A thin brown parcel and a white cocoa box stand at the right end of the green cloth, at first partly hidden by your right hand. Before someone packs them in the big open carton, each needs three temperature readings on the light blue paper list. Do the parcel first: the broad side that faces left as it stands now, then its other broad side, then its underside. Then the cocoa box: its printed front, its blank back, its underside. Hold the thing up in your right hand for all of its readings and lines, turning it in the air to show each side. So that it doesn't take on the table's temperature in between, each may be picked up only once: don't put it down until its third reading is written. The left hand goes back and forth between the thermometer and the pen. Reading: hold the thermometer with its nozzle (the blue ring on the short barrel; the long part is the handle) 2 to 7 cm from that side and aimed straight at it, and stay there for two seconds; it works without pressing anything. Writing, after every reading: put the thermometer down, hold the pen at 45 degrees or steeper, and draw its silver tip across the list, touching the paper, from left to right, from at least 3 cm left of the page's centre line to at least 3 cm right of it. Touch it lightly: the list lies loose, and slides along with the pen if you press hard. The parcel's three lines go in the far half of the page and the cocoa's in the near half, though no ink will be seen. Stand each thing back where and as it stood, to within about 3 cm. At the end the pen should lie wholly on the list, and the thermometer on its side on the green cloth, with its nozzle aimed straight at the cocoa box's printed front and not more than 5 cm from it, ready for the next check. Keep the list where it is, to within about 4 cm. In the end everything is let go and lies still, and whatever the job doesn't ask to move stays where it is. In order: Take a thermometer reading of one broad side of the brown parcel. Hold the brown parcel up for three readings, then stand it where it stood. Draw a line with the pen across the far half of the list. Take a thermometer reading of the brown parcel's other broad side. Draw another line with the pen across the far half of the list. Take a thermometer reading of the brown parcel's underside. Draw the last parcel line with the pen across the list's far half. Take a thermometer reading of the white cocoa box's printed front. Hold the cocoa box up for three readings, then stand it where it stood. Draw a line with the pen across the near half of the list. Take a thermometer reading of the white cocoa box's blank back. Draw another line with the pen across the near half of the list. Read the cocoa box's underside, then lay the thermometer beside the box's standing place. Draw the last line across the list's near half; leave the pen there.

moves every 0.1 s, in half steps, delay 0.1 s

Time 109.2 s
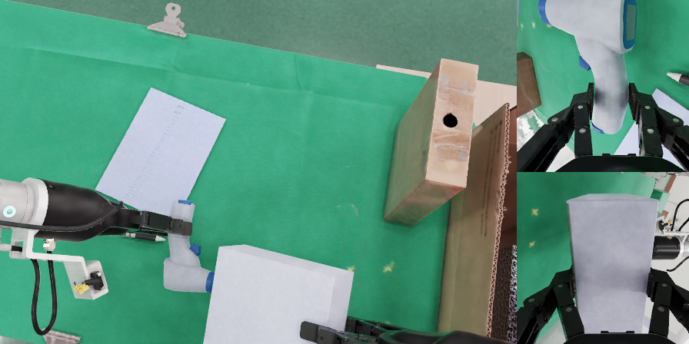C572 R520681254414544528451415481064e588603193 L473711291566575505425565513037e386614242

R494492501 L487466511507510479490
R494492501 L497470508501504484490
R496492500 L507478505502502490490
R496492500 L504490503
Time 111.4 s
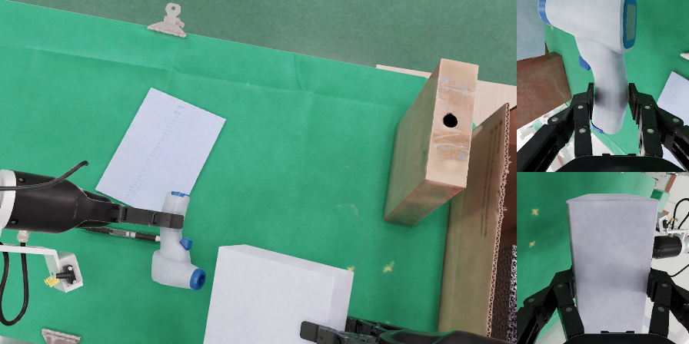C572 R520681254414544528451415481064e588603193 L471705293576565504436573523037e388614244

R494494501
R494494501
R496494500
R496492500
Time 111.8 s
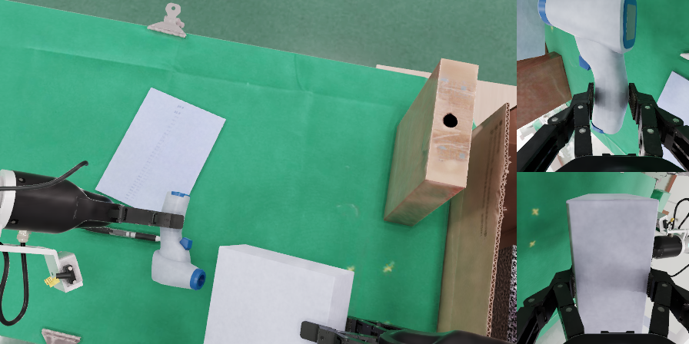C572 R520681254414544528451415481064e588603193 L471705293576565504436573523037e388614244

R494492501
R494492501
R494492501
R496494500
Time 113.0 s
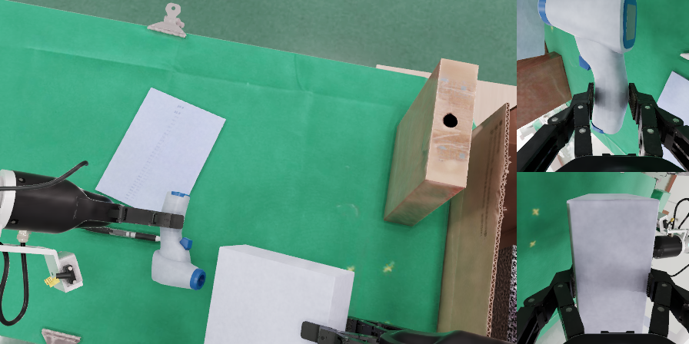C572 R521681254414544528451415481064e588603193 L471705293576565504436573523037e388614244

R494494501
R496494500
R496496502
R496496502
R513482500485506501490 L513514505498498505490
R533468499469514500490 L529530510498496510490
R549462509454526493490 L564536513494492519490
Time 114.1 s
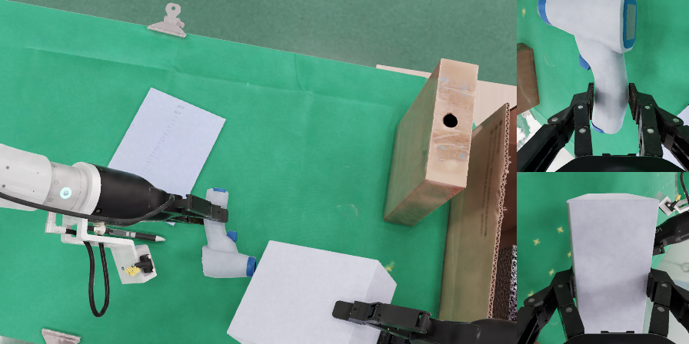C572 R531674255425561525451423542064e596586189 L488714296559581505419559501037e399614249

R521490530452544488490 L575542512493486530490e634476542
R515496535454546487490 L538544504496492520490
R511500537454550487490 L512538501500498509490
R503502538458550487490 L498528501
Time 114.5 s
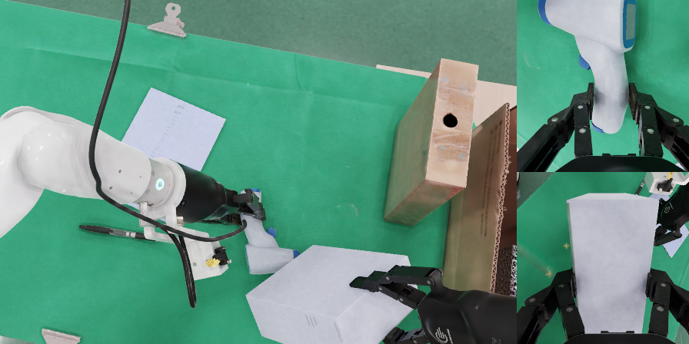C572 R535674259439576522471453583062e596576192 L500721298544590505411544489037e420611256

R501504539461552483490 L500520500
R498508541463554484490 L504510498500500500514
R497506544463556484490 L504502500
R495508545468556484490 L503496501500500500510
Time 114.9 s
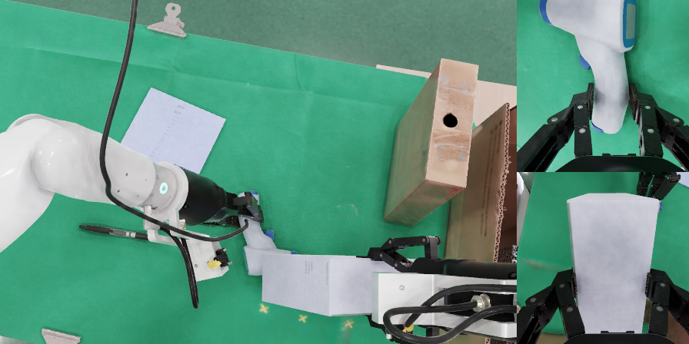C572 R536675265456588517509485598062e593567202 L499725298543590505410543488042e422611255

R492508544470558484490e454468576 L498492501
R491510542472560483490e446472577 L482468500498498501500e462480514
R491510540473560482490 L466446499498496501500e438468519
R491506542478560482490 L421440498484470499500
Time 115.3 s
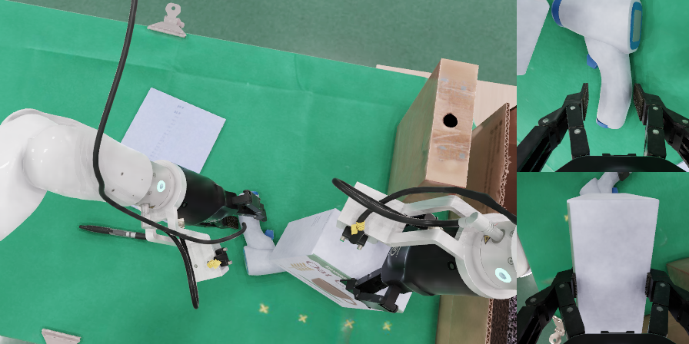C572 R535678273473596512555505584062e583560217 L499720297543590505411543486049e417609256

R494504543481562483490 L385450492469446500500
R495502540483564484490 L359472493463438502500
R493500537485566483490 L364482490462438500500
R493494537489564483490 L363496489462436500489
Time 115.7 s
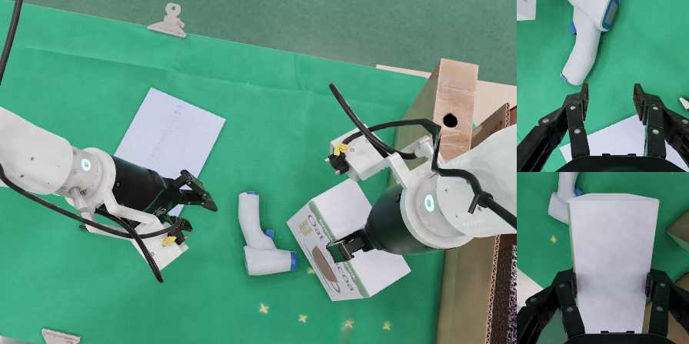C572 R534679281489599506589507545062e568555231 L477711295543590501425536445049e398604256

R496490538492562484490 L362504487461434501489
R499490530495546489490e444510532 L370520485457428503485
R499492521497532493490e465516519 L381532484455424504490
R501500506498516496490 L436540487470448501491
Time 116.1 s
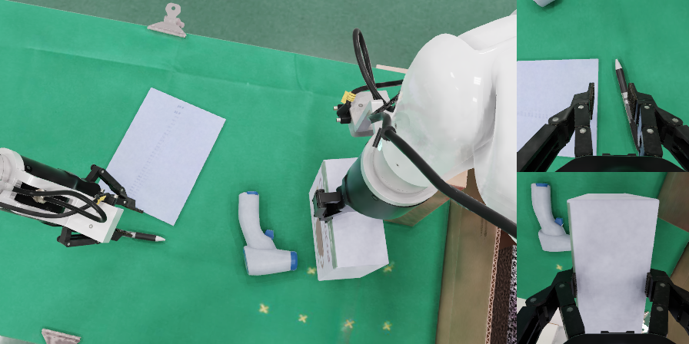C572 R533676288500600503600500505062e554554239 L450713293543590496465513407034e386602251

L482542491483472502500
L509524496491488500500
L506506499
hold
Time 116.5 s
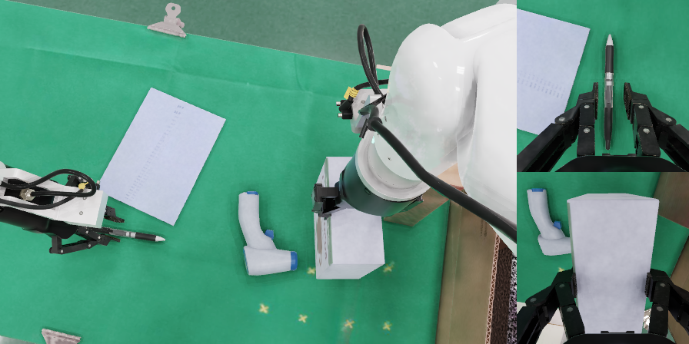C572 R533677288501600502600499501062e552555240 L445719291543590494484501401028e387604251

hold
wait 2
L506514499
L514530497
L519538498
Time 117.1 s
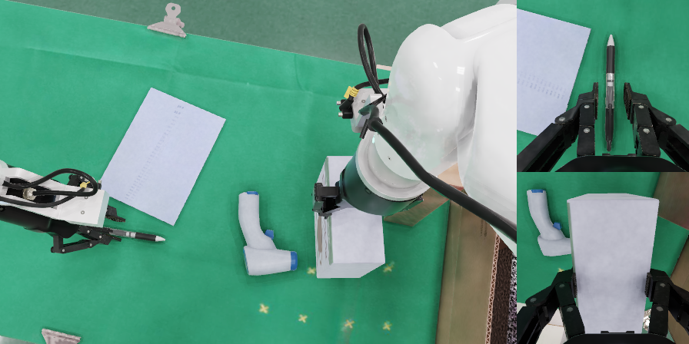C572 R533677288501600502600499501062e552555240 L446721291543590494484501401028e389605251

L518538496500502500500
L513526498
L508514498
L504506503500500500472
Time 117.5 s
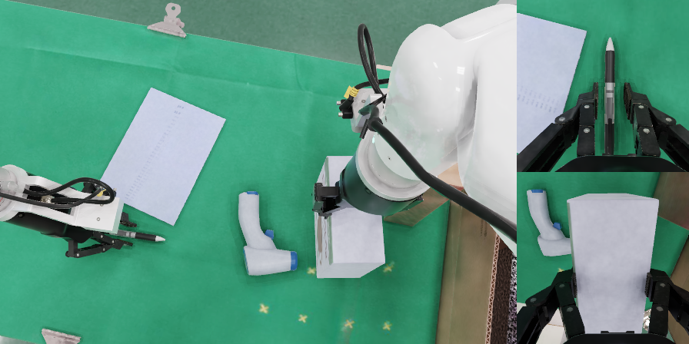C572 R533677288501600502600499501062e552555240 L449727291543590493483501402028e394608252

L503502501500500500472
L503500501500500500483
L500500500500500500491
L498502501500500500491
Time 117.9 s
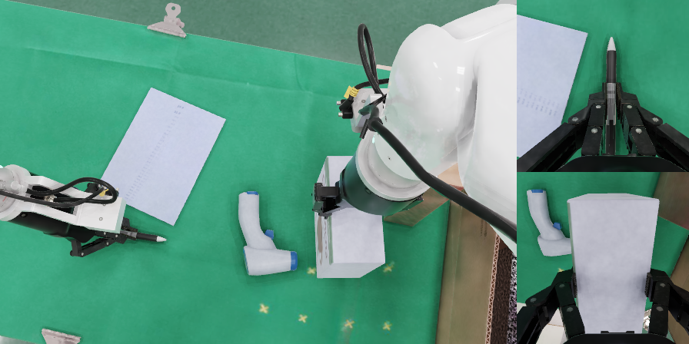C572 R533677288501600502600499501062e552555240 L449727291543590493483501402010e395608252

L498502501500500500491
L501480502506508499491
L502458504513516498491
L492454524535544499491
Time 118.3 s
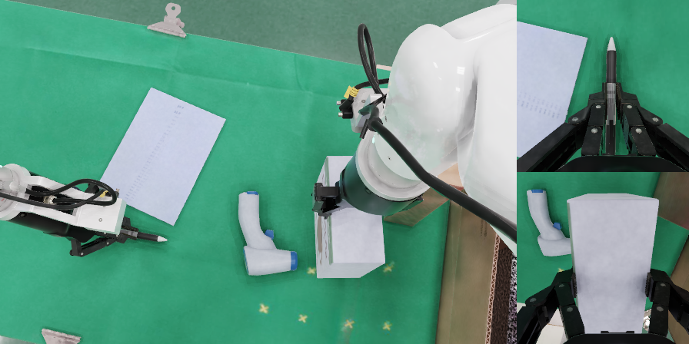C572 R533677288501600502600499501062e552555240 L450724291544590494479504402010e392607252

L487460542554568501491
L489464554559574502491
L492466562558574505491
L491472564557572508491
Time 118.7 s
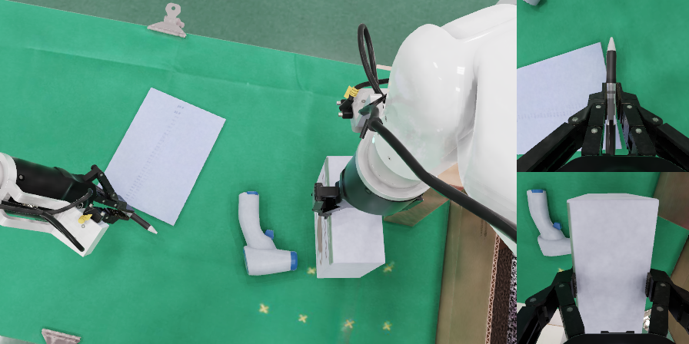C572 R533677288501600502600499501062e552555240 L449716300544590506436536432010e383604248

L493472568558572510491
L494476570558572514491
L494480570557572517491
L495486567558570519491
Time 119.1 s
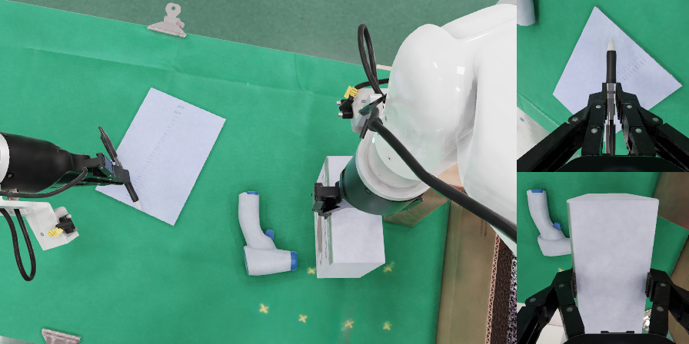C572 R533677288501600502600499501062e552555240 L449710314543588520411545496010e381603247

L494490565557568521491
L494502552553566523491
L496508546552564524491
L497520526535542516491
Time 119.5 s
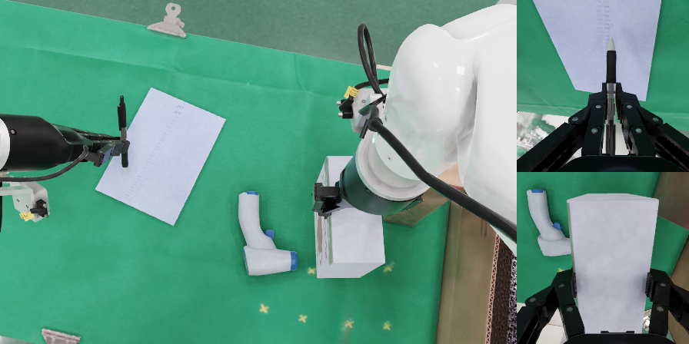C572 R533677288501600502600499501062e552555240 L448708326544584533420519558010e381604247

L499524512518520509491
L501516502507508505491
L503506501
hold
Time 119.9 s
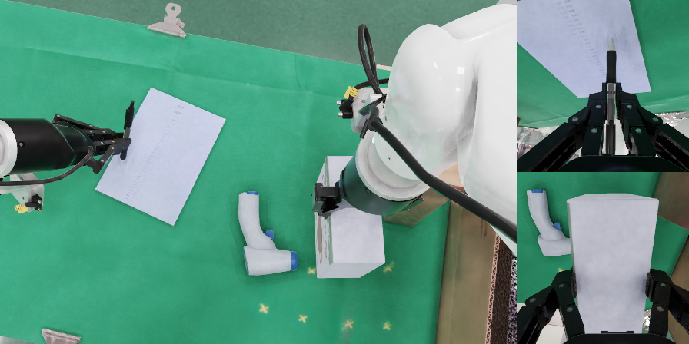C572 R533677288501600502600499501062e552555240 L448712328543582537429506570010e381606245

hold
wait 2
L502506499
L503512496
L502516495
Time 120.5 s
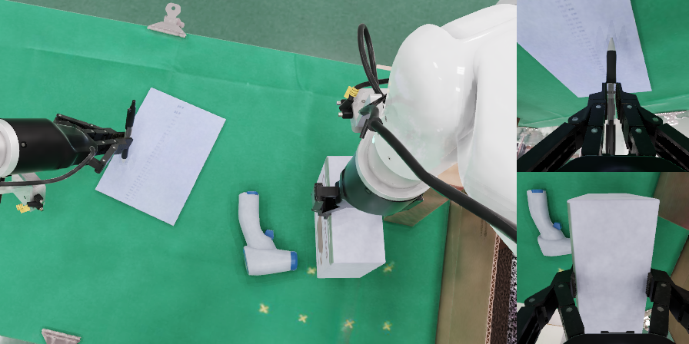C572 R533677288501600502600499501063e552555240 L449712329543582537429505570010e382607245

L498514496
L502512499
L505512497
Re506514499 L511508495
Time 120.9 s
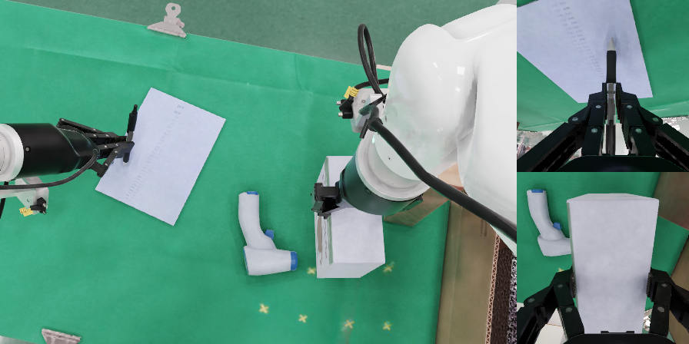C572 R533677288501600502600499501064e552555240 L449715328543582537429505570010e382608245

Re507516501 L510506493
L520506486
L529506482
L536506478
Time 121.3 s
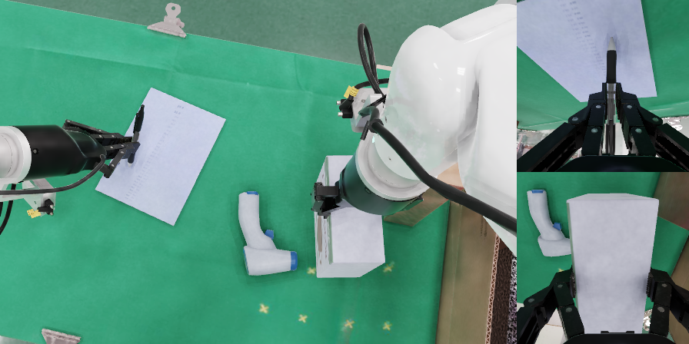C572 R533677289501600502600499501064e553557240 L452715328543582538429505570010e383609245

L538506477
L538506477
L538506477
L538506477
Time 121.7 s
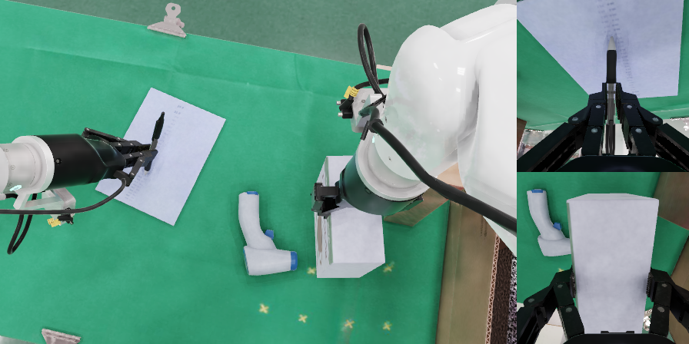C572 R533677288501600502600499501064e553557240 L459715324543582538429505570010e384610245

Re504514500 L540506476
Re504514500 L536506478
L534506479
L527506482
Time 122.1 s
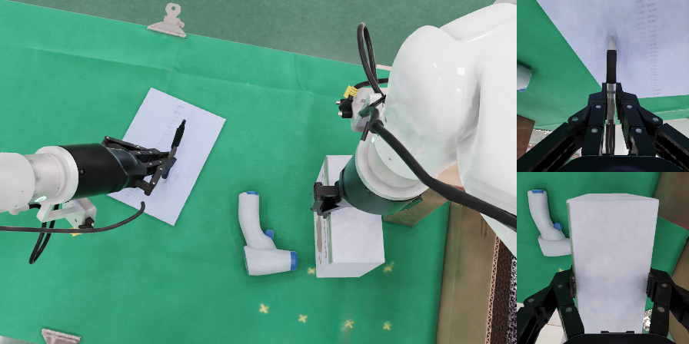C572 R533677288501600502600499501064e554558240 L467715321543582538429505570010e387611245

L523506482
L510486488494492496491
L501468493488484493491
R500518500 L489476505472452484491
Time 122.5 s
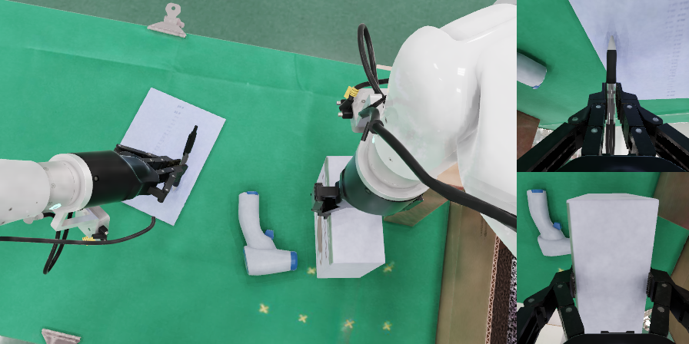C572 R533677288501600502600499501064e554559240 L471714318544582536426509567010e388612245

R500534500 L486492509456424474491
R501556497 L487508502451418473491
R501570497e500558504 L487510504449416474491
R501560497e499554503 L486512507453414476491
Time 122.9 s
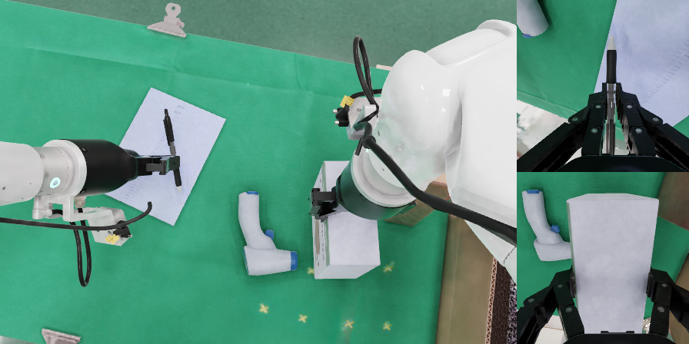C572 R533684289501600503600499501064e554563241 L468713320540586533408538512010e391612247

R500542496 L488512508453414476491
R501524502 L485518505456414477491
R499516503 L484516508456412477491
R501510502 L487518504456414479491
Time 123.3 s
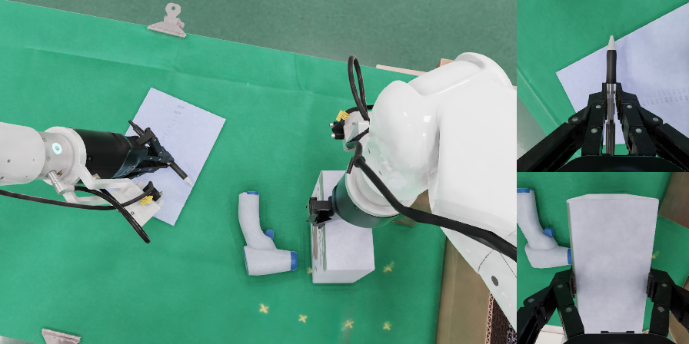C572 R533692288501600502600499501064e554570241 L464716321535589527433545440010e397613249

R500508500 L487518506457410481491
R500508500500500500517 L489520505458410483491
R501508502500500500517 L487522506458412483491
R500508500500500500530 L491520504464422486491
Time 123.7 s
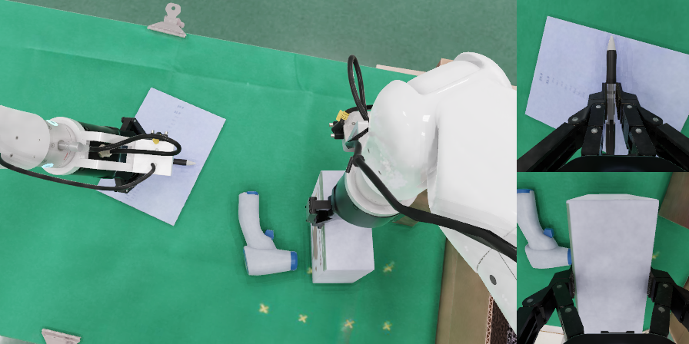C572 R533692288501600502600499500071e554570241 L461721322532592521495524403010e405613252

R502504499500498500521 L496520502470430488491
R501472497500498500513e507494497 L502520499483464493491
R502442495e511476495 L500520500497492499491
R502406499 L503510501500498500517
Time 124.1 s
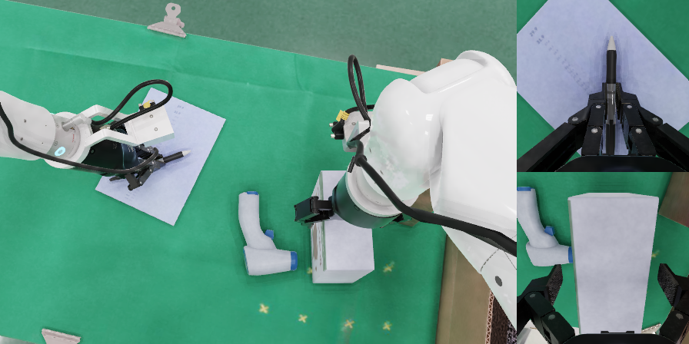C572 R532689288501600502600499501097e555569241 L459725322531593517534506406010e411611255

R504386500 L504504498500500500517
R501404502 L493472495500500500514
R500434500 L482444491
R498470496 L463418484501502502520
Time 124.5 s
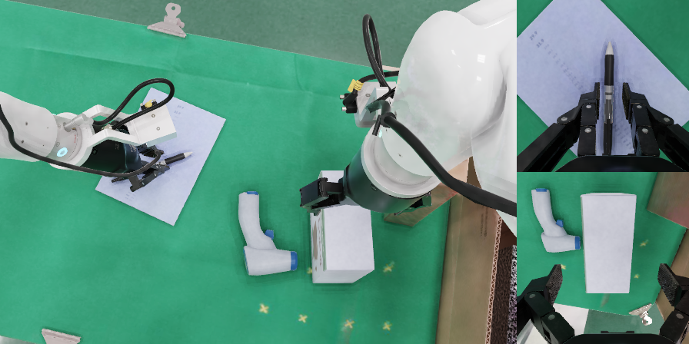C572 R533670288501600502600499501097e556559239 L460722322532593518535506407025e409611255

R498490501 L456402479499502503520e419468497
L463420483499502503537e436466502
L472442489500500500528
L487474491500500500517
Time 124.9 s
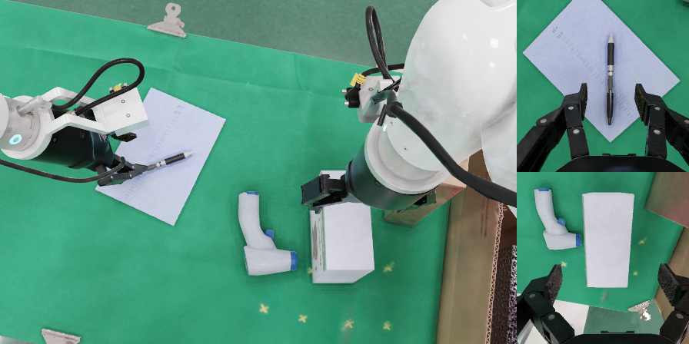C572 R533668288501600503600499501097e556557239 L454705319531593517535506406058e397606254

L493492499500500500505
hold
hold
hold
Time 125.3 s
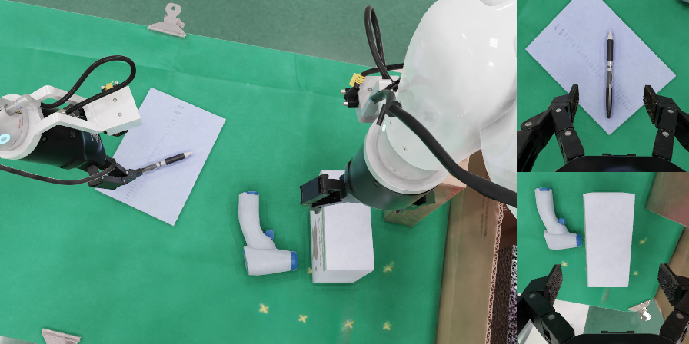C572 R533668288501600502600499501097e556557239 L453703318531593517535506406069e395605254

hold
hold
hold
hold
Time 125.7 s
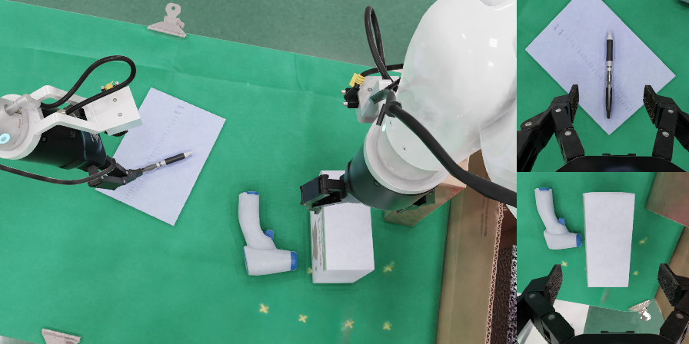C572 R533668288501600502600499501097e556557239 L453703318531593517535506406069e395605254

hold
hold
hold
hold
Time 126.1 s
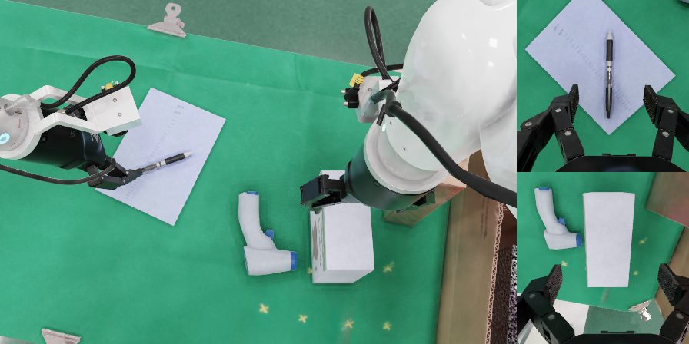C572 R533668288501600502600499501097e556557239 L453703318531593517535506406069e395605254

hold
hold
hold
hold
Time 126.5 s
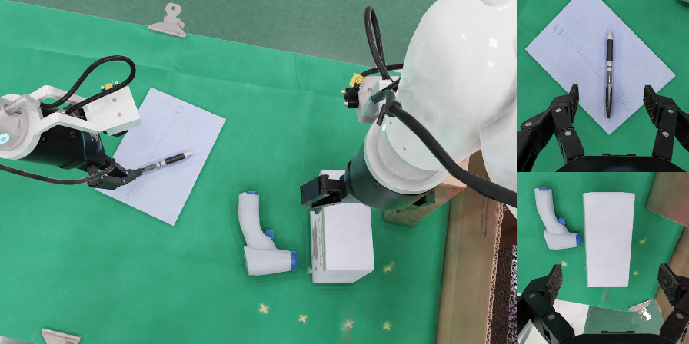C572 R533668288501600502600499501097e556557239 L453703318531593517535506406069e395605254

done
